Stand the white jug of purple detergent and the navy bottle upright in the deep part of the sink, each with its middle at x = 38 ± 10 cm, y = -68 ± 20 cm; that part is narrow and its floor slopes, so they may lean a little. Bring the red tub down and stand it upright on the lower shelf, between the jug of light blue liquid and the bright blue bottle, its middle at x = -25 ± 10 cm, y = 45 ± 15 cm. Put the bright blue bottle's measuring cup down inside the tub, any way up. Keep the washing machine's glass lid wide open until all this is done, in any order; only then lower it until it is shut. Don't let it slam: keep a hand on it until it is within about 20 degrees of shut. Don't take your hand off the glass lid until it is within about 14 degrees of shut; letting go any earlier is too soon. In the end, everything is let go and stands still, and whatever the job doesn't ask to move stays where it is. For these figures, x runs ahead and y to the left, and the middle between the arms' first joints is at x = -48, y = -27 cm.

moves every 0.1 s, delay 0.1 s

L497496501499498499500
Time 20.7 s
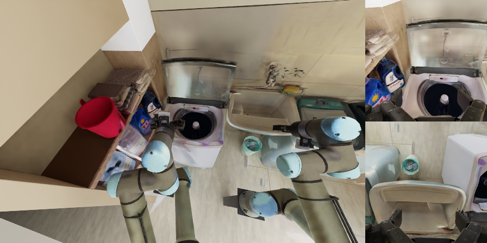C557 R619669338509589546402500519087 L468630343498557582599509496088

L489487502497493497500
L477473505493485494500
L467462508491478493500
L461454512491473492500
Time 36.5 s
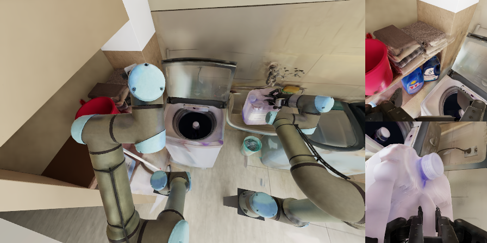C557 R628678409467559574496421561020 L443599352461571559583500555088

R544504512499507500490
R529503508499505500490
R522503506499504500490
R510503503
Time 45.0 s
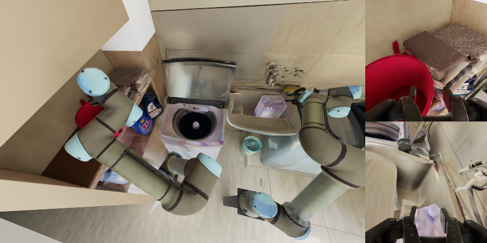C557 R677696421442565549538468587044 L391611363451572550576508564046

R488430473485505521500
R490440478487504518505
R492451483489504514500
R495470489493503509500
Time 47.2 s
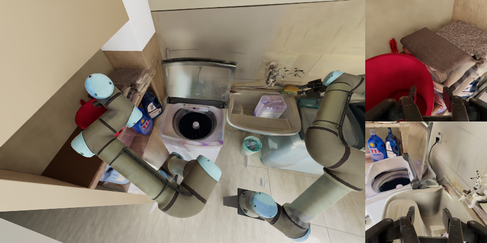C557 R672669410428555541549500587049 L386621368451572549576508565046

L490523510
L492518508
L495508504500500500460
L497503501500500500460
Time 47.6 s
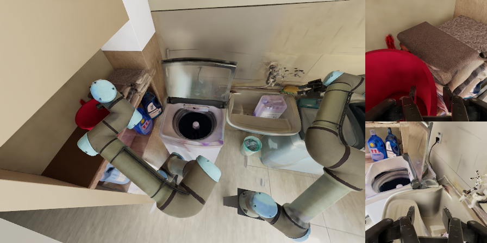C557 R672669410428555541549500587049 L383628371451572549576508565045

L499500500500500500460
L499500500500500500472
L500500500500500500488
L500500500500500500493
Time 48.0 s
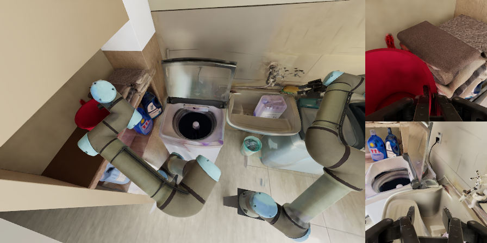C557 R672669410428555541549500587049 L382628371451572549576508565008

L500500500500500500493
L500500500500500500493
L506489498
L512478496
L537480492
L556491490
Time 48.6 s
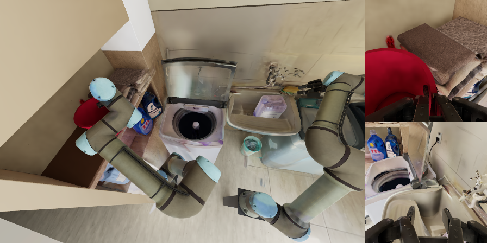C557 R672669410428555541549500587049 L387623370451572549576508565008

L572499488
L571499487
L572500487
L572500487
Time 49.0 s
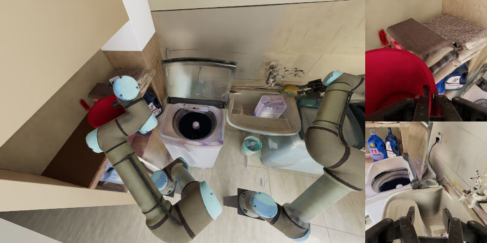C557 R672669410428555541549500587049 L413623366451572549576508565008

L559519491
L546540494
L524563498
L512569500
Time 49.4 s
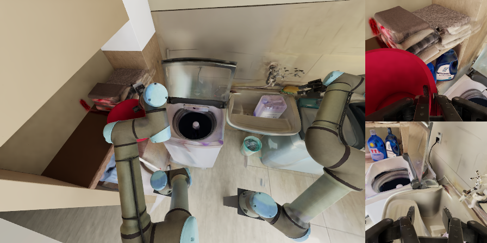C557 R672669410428555541549500587049 L432635363451572549576508565008

L501575502
L502574502
L501574502
L502574502
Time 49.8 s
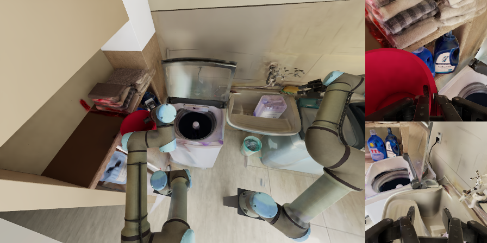C557 R672669410428555541549500587049 L432662364451572549576508565008

L501574502
L502574502
L496572504
L491571505
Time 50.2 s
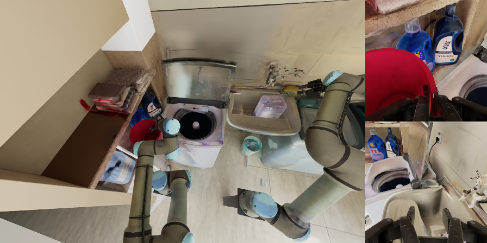C557 R672669410428555541549500587049 L433689365451572549576508565008

L472556509
L459543512
L447524515
L447518515
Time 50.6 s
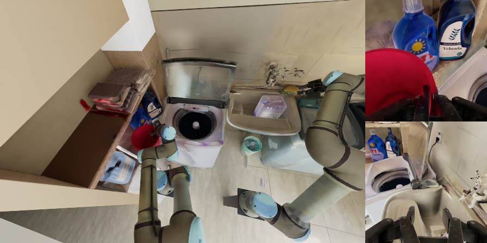C557 R672669410428555541549500587049 L420707369451572549576508565008

L446510515
L448510514
L452512512
L456516509
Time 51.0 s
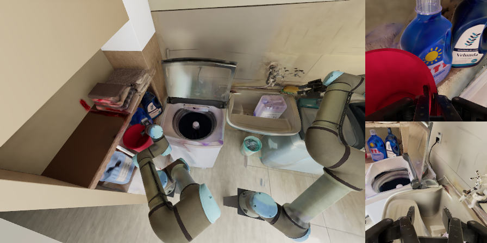C557 R672669410428555541549500587049 L401710374451572549576508565008

L462521505
L465523503
L468525501
L469526501
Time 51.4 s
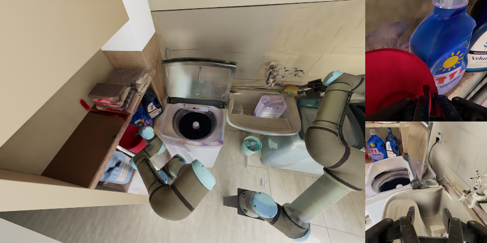C557 R672669410428555541549500587049 L387718375451572549576508565008

L475526500
L478525500
L486521499
L491518500
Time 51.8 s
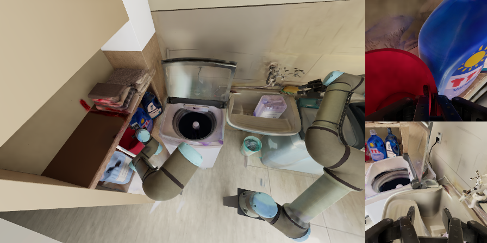C557 R672669410428555541549500587049 L379727375451572549576508565008

L498510500500500501529
L499504500500500501529
L500500499500500500529
L500501500500500500516
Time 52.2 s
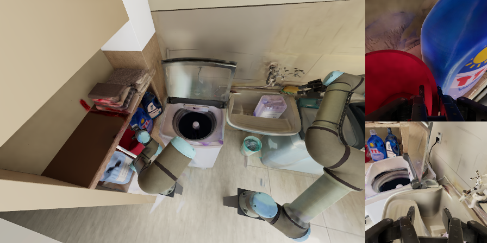C557 R672669410428555541549500587049 L378730375450571549576508565033

hold
hold
hold
hold
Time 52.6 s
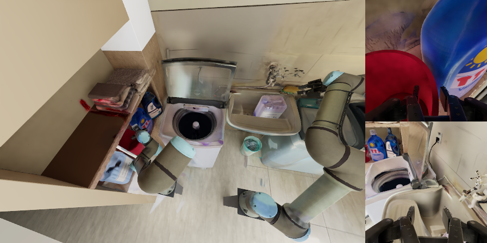C557 R672669410428555541549500587049 L378730375450571549576508565036

hold
hold
L505489495
L510477490
L517464488502498502500
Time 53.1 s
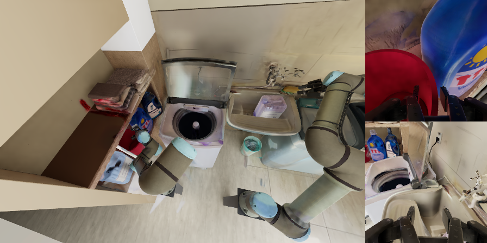C557 R672669410428555541549500587049 L380727374450572549576508565036

L519461491505497504500
L524460501512492509512
L527462509517488513512
L528465517520486515521
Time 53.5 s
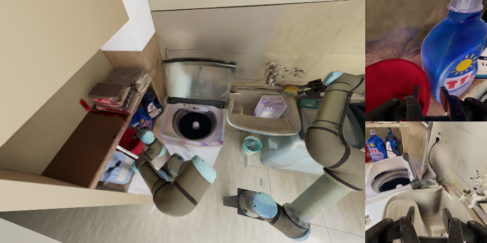C557 R672669410428555541549500587049 L388712373439559552569507572048

L525466519519486516510
L518467527518486517517
L513467533517486519509
L504472541515487520515
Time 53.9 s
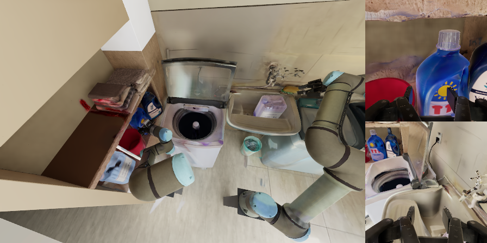C557 R672669410428555541549500587049 L395700382419532550553502585066

L498475545513488520507
L494480543510490518511
L494482538508491516505
L496487528505494511507
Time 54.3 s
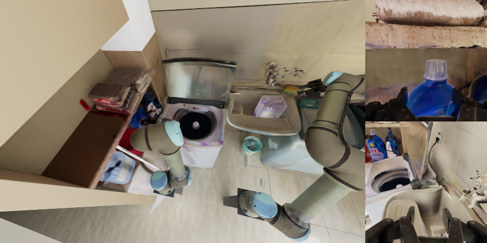C557 R672669410428555541549500587049 L393692397409504541541501591078

L498491521504495508500
L499496510502498504500
L500499505
hold
